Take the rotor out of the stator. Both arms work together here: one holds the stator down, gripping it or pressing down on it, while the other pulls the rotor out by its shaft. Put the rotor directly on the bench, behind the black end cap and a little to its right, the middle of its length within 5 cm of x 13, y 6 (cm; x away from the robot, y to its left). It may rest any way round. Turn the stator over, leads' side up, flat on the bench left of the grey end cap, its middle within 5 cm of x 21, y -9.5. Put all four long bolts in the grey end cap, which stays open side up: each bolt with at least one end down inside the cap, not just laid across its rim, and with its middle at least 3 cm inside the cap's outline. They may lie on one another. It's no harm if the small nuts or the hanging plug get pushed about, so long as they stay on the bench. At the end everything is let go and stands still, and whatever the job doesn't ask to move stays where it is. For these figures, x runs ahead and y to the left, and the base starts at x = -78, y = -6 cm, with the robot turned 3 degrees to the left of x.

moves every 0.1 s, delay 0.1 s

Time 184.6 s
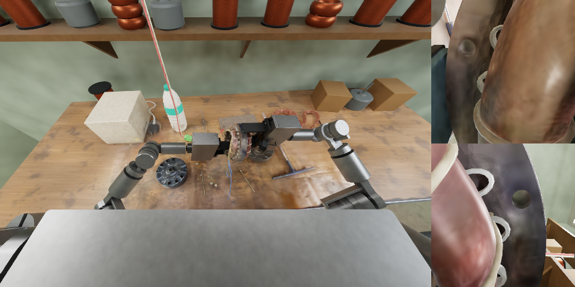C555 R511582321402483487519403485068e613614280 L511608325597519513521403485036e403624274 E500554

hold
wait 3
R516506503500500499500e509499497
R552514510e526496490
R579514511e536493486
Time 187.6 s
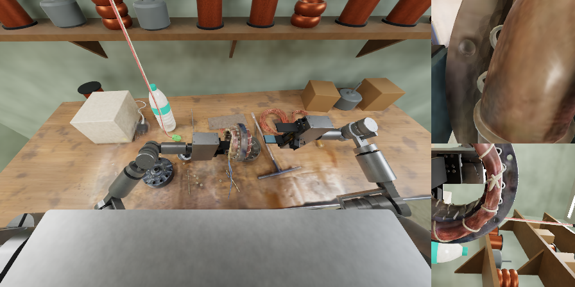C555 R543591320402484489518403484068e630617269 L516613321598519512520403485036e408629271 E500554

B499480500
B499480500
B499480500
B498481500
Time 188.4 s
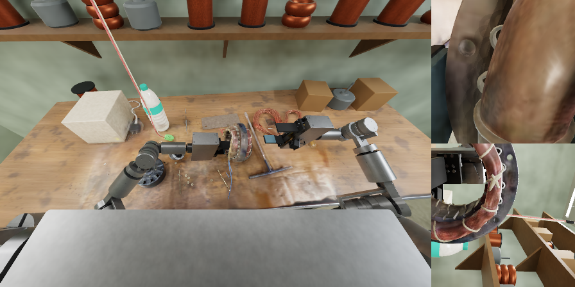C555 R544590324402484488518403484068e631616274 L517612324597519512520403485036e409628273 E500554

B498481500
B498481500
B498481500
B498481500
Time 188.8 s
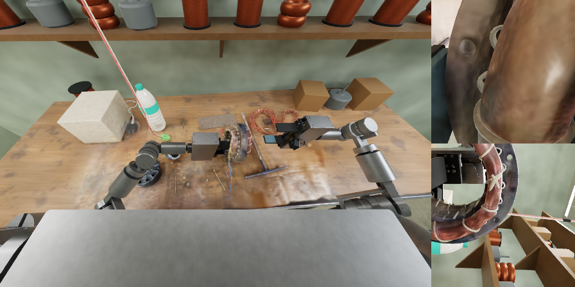C556 R544590321402484487518403485068e632616272 L517612321597519514521403485036e410628269 E500554

B498481500
B498481500
B498481500
B498481500
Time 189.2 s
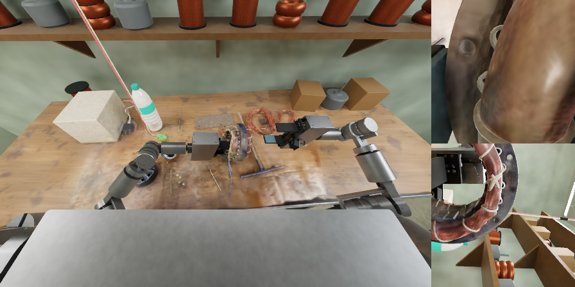C556 R546590320402484489518403484068e632615269 L519611321598519512520403485036e410628270 E500554

B498481500
B499481500
B499481500
B499481500
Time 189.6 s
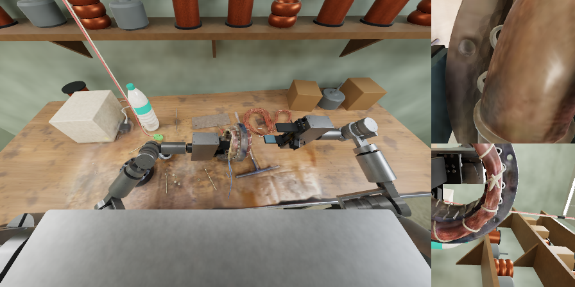C555 R547587325402484488518403484068e634613275 L520609326597519513520403485036e412625275 E500554

B498480500
B498480500
B498480500
B498481500
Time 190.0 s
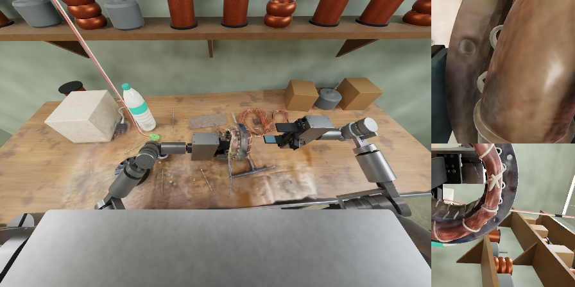C555 R544589324402484487518403485068e631615275 L517611324597519513521403485036e409627272 E500554

B498481500
B498481500
B498486500
B499491500
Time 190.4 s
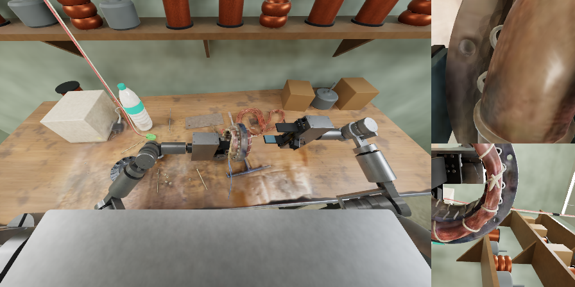C555 R547592320402484487518403485068e634618270 L520614320597519513521403485036e412630269 E500554

hold
hold
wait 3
L499504502499501503490e500497505
L498517508497502510490e499490517
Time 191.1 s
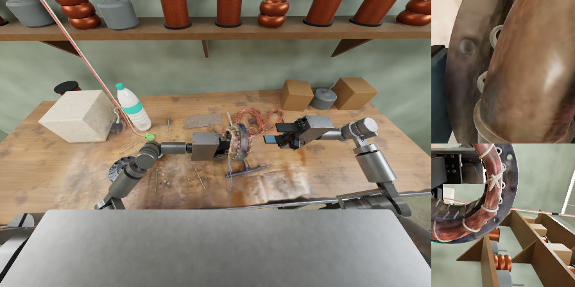C555 R545590316402484488518403484068e632616266 L518612317597520512521403485036e410627267 E500554

L494531519496502518490e498481530
L484540530494501525490e498471541
L469541541492498531490e497461548
L453532549492494533490e497453549
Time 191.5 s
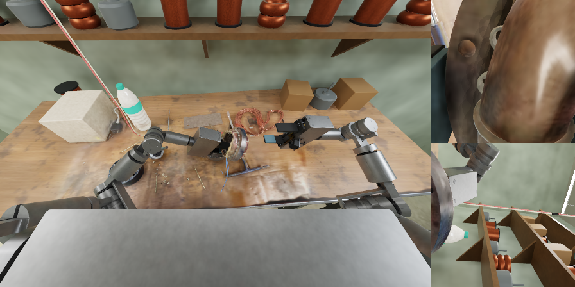C555 R545590316402484488518403484068e632616266 L512627326586550507550414494036e409617280 E500554

L438520555491490535490e497445548
L431503553492486532490e498443541
L430489546493484528490e498445533
L436481536494485524490e498450525
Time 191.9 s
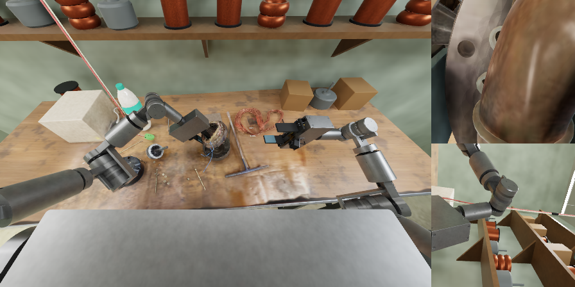C555 R545590316402484488518403484068e632616266 L485635347550586508585450517036e408596299 E500554

L449478525496488517490e499460517
L470483514499493509490e498477508
L490493505500498503490e499491503
L499499501
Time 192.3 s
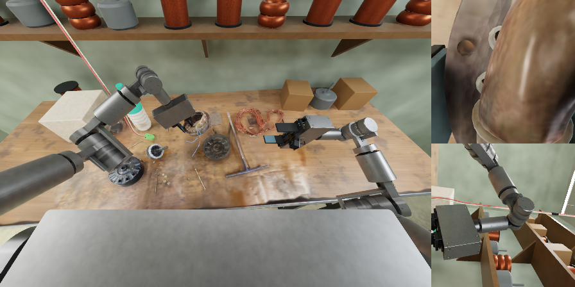C555 R545590316402484488518403484068e632616266 L467628356529595509589470533036e407582305 E500554

hold
hold
hold
hold
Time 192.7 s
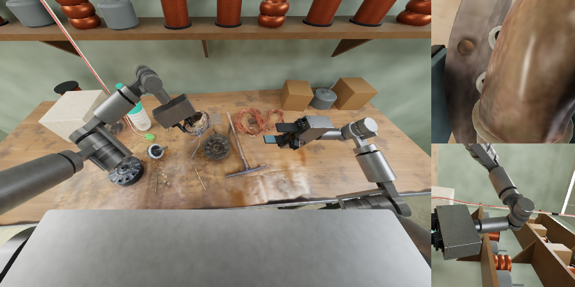C555 R545590316402484488518403484068e632616266 L467628356529595508589470533036e407581306 E500554

hold
hold
hold
L484518493498505509490e501502500
L452548479495514526490e502506498
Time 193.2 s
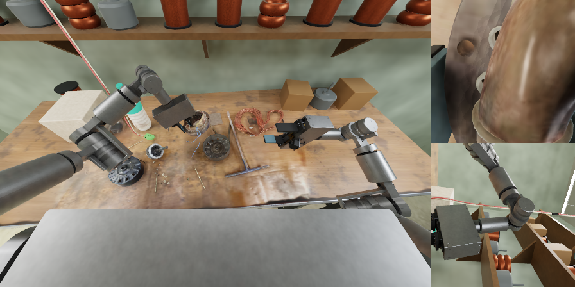C555 R545590316402484488518403484068e632616266 L465629355526596508591473531036e407582305 E500554

L446549477494516528490e501507498
L475522488496508513490e501503499
L497503498
hold
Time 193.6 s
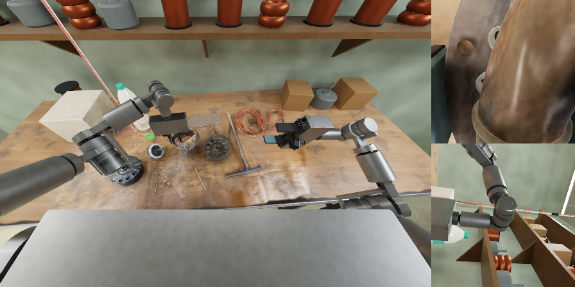C555 R545590316402484488518403484068e632616266 L450643349500600499599501517035e408583305 E500554

hold
hold
hold
L500506500
L500512500
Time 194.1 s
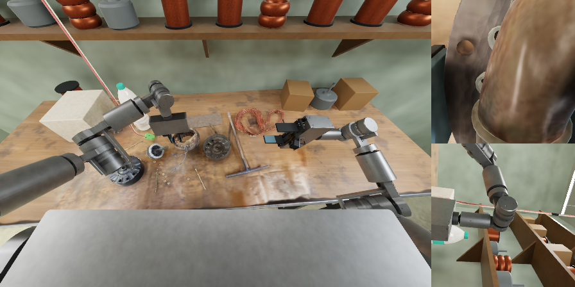C555 R545590316402484488518403484068e632616266 L450643349500600499599500517036e408584305 E500554

L500514499
L500513499
L500513500500499500490e506513494
L500510500e507512494
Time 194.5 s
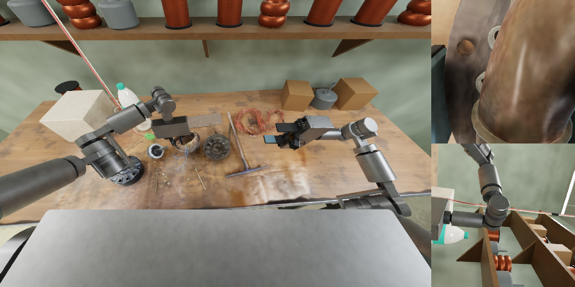C555 R545590316402484488518403484068e632616266 L450649349499600500598501517036e408586304 E500554

L501507499
L501506499
L500506500
L500505500
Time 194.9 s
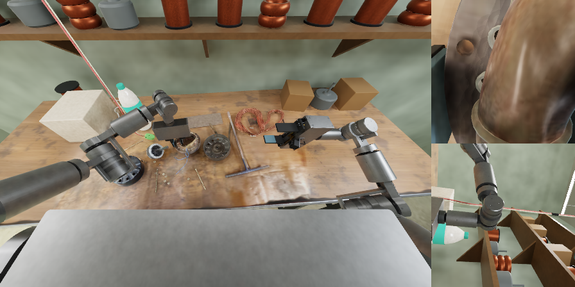C555 R545590316402484488518403484068e632616266 L451652349500600500598500518036e410589302 E500554

L499503499500500500518
L499501499500500500518
L500501499499500500513
hold
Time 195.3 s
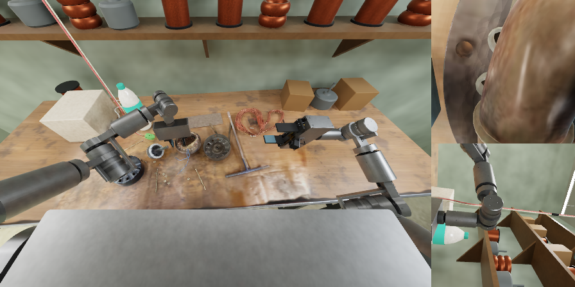C555 R545590316402484488518403484068e632616266 L451652349500600500598500517052e410590302 E500554

hold
hold
L500486500
L500473500
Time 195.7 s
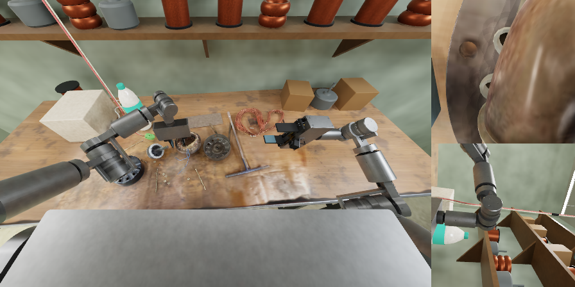C555 R545590316402484488518403484068e632616266 L451651349500600500598500518052e410589303 E500554

L501472499
L500475497
L501469490501500500491
L501463482500500500491
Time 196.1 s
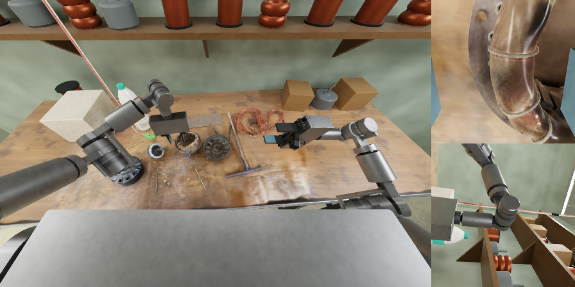C555 R545590316402484488518403484068e632616266 L451639347500600500599500517050e409585304 E500554

L501464476500500500486
L501467473501500500489
L502468471500500500486
L503468471500500499489
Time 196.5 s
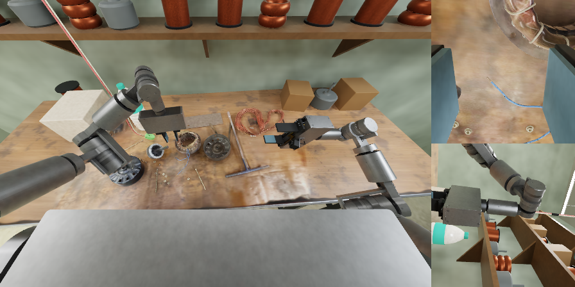C555 R545590316402484488518403484068e632616266 L451624336500600500598500518033e408584305 E500554

L501482484500501500495
L501496498
hold
hold
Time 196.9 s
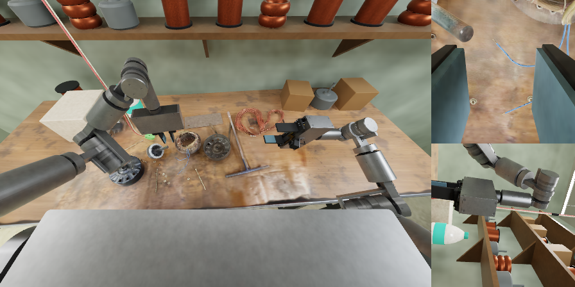C555 R545590316402484488518403484068e632616266 L451618331500600500598500518027e409583305 E500554

hold
L510513493497498498500e503508497
L536543474489492494500e512524490
L561571450479486492500e521540480
L571580432475483492500e526546473
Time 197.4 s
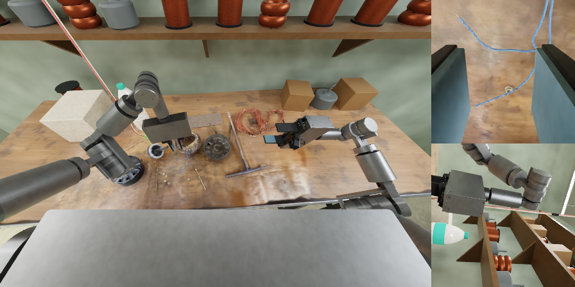C555 R545590316402484488518403484068e632616266 L463630323507599489596496526026e412590302 E500554

L564568429477483494500e524541471
L541542450484489497500e515527479
L513516479493496500500e507510492
L502502496
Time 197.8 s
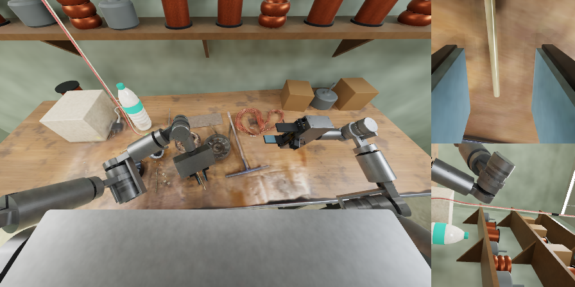C555 R545590316402484488518403484068e632616266 L485654300519591464589499546026e421604293 E500554

hold
hold
hold
L500501500500500500491
L499502500500500500491
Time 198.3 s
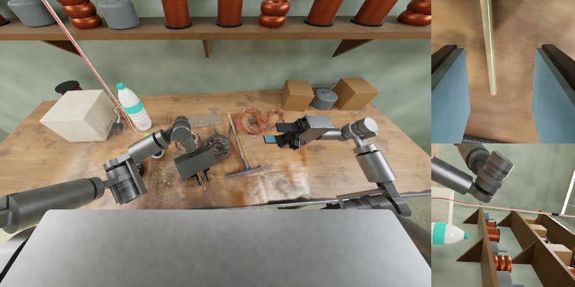C555 R545590316402484488518403484068e632616266 L486654299519591464589499546024e421604292 E500554

L498502500
L499502500
L499502500500499500500
L498502499
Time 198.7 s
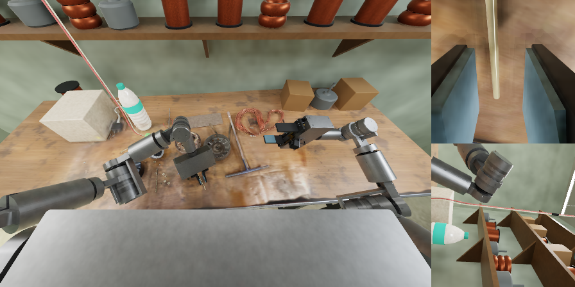C555 R545590316402484488518403484068e632616266 L485655299519591464589500547019e421605292 E500554

L498502499
L498503500e501505495
L499503500e501506495
hold
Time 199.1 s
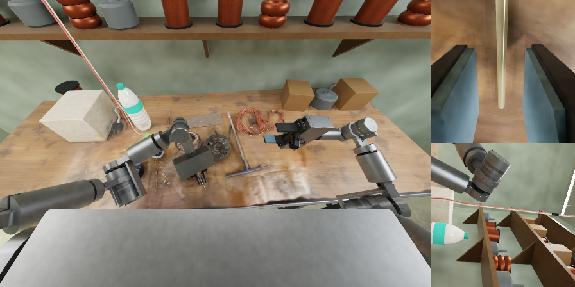C555 R545590316402484488518403484068e632616266 L484656299519591464588500547019e420606291 E500554

L500501500
L500502500
L500503500
L500503500
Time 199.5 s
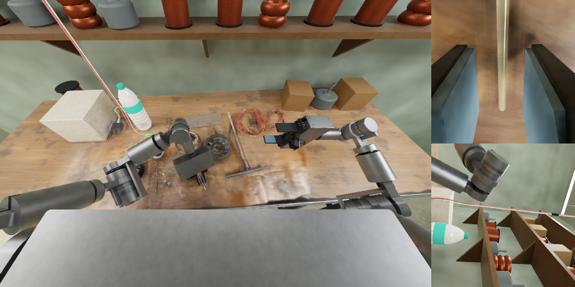C555 R545590316402484488518403484068e632616266 L484656299519591464588500547019e420606291 E500554

L500502500
L499502500
L500503500
L500503500
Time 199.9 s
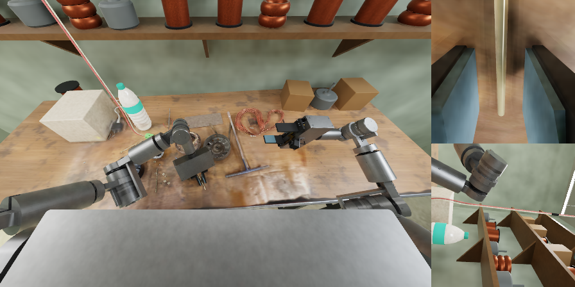C555 R545590316402484488518403484068e632616266 L484657299520591464588500547019e420607290 E500554

L500500500
hold
L500500500
L499499500
L499498500
hold
L500500500500500500482
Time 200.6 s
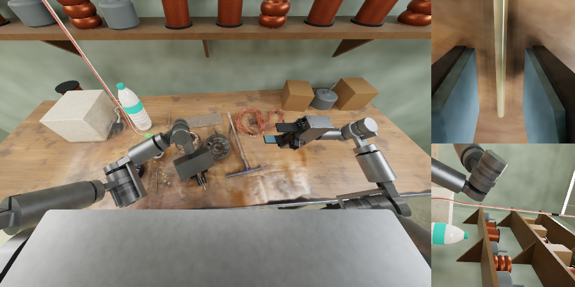C555 R545590316402484488518403484068e632616266 L484657299520591464588500547018e420607290 E500554

L500500500500500500482
hold
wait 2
L501490501
L501479502
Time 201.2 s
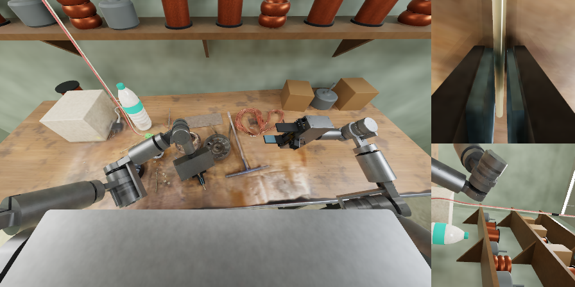C555 R545590316402484488518403484068e632616266 L484657299519591464588500547005e420606291 E500554

L507469510503493497497
L513463517506486494497
L517464520507485493497
L519466523507485493497
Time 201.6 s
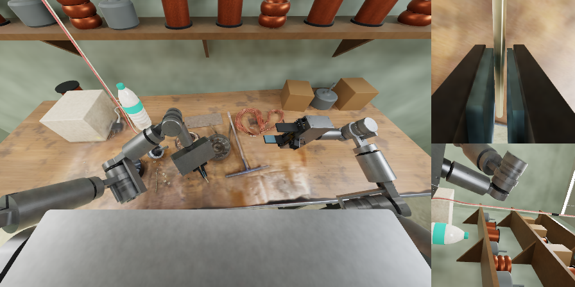C555 R545590316402484488518403484068e632616266 L488643304529592472581492559005e420604293 E500554

L519467525507485493497
L519467524507485493497e498485511
L510482513504492497497e495488509
L501496504
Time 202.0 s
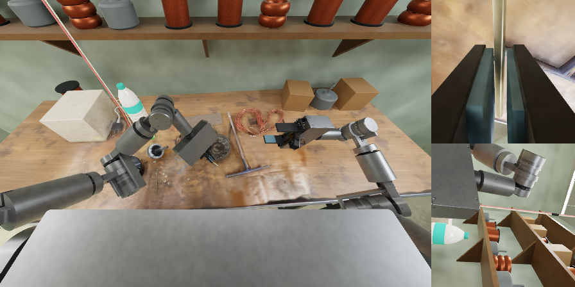C555 R545590316402484488518403484068e632616266 L496630314542590489564478573005e420600295 E500554

hold
hold
hold
L504503507500495499497e500501499
L514512526502484498497e502503497
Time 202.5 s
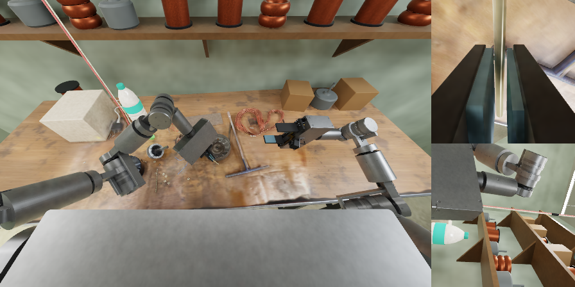C555 R545590316402484488518403484068e632616266 L496629315543590491563478574005e420599296 E500554

L521520546504473497497e505505496
L520522555506471495497e506506495
L516518550508476495497e505506495
L509511531505485497497e504503497
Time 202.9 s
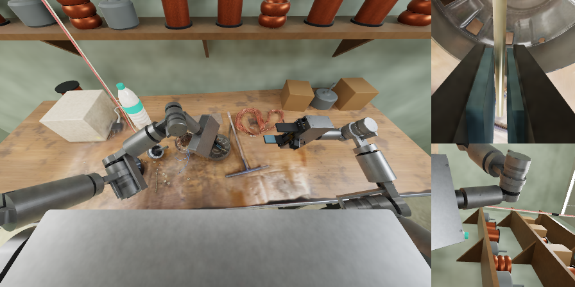C555 R545590316402484488518403484068e632616266 L504637335547587515530468590005e422601294 E500554

L502504511501494499497e502501499
hold
hold
hold
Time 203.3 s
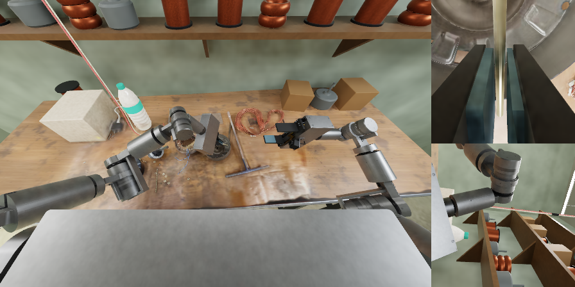C555 R545590316402484488518403484068e632616266 L506639341547586522521465591005e423602294 E500554

hold
L500506499
L500512499501501501497
L500514499
L500508499
L500508500
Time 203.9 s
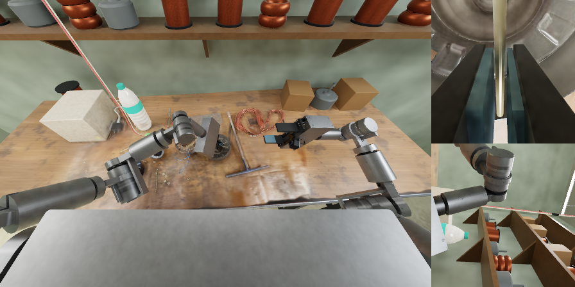C555 R545590316402484488518403484068e632616266 L506643340547586522521465591005e423603292 E500554

L500512500
L500508499
L500502500500500500521
L500500500500500500521
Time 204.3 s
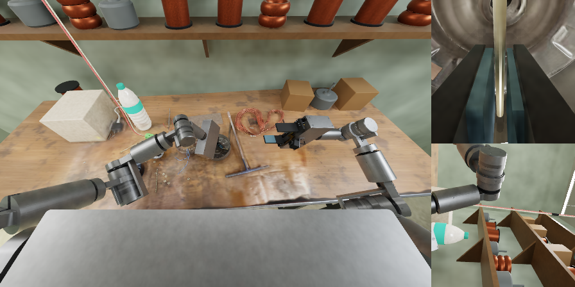C555 R545590316402484488518403484068e632616266 L506646340547586522521466591009e422605291 E500554

L500500500500500500511
hold
hold
hold
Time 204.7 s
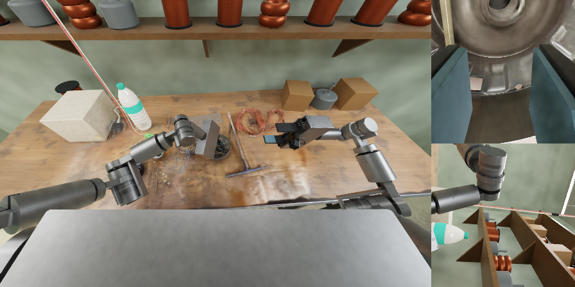C555 R545590316402484488518403484068e632616266 L506646340547586522521465591025e422605292 E500554

L498488499
L496477498
L489467493498507502500
L482460488497515503500
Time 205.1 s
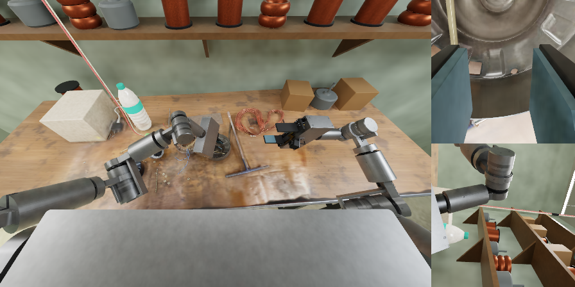C555 R545590316402484488518403484068e632616266 L504640339546586519524467591025e421602293 E500554

L477460487497517503500
L473462485497517504500
L472463484497517504500
L472464484497516504500
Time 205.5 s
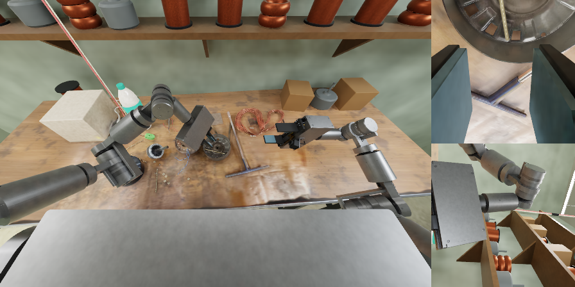C555 R545590316402484488518403484068e632616266 L494624331544590502549474583025e416591301 E500554

L472464484497516504500
L472464484496517504500
L485479492498509502500
L498495499
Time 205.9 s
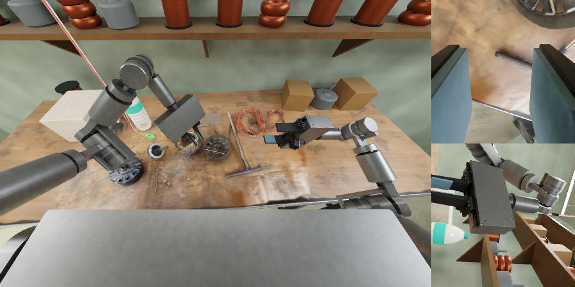C555 R545590316402484488518403484068e632616266 L483610325538592488569481570025e412580306 E500554

hold
Le496497501
Le496496501
hold
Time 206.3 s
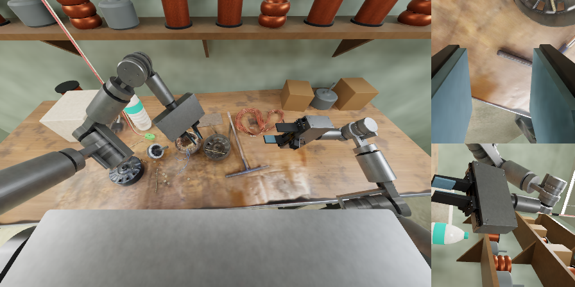C555 R545590316402484488518403484068e632616266 L482609324538592488569481570025e411579306 E500554

hold
hold
L494505499500502501500e495502500
L480521494500506502500e486513496
L463540487499512504500e475526491
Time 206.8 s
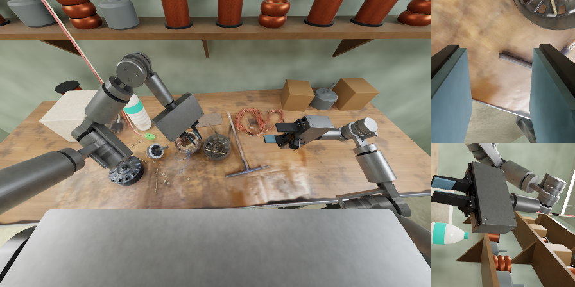C555 R545590316402484488518403484068e632616266 L480611324537592487571481568025e409580306 E500554

L448554478497517506500e468534486
L439560468495521507500e462538480
L435561459494523507500e459538475
L437554453493522505500e460534471
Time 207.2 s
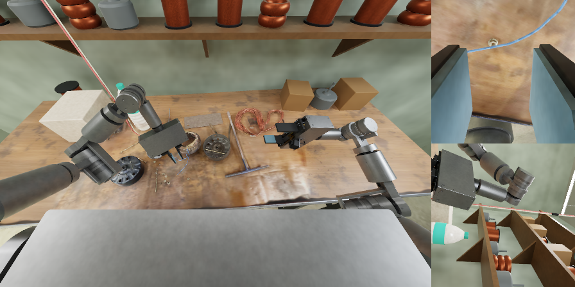C555 R545590316402484488518403484068e632616266 L457634313523594475589491545025e396594299 E500554

L443545454492520504500e464528472
L455532461493517503500e473519477
L473517476495510502500e483510486
L490507490498503501500e493503495
